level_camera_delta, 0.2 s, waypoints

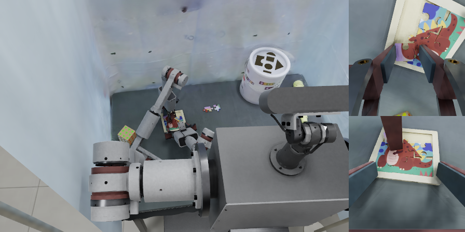R 12 1102 626, -24 68 69, 94 0 33, 78. L -31 1093 676, -1 100 -1, 54 -1 -84, 35. Camera 1112, 0 85 53, 100 0 0

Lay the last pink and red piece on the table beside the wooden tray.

R503506498499501500499 L501485500501500501496
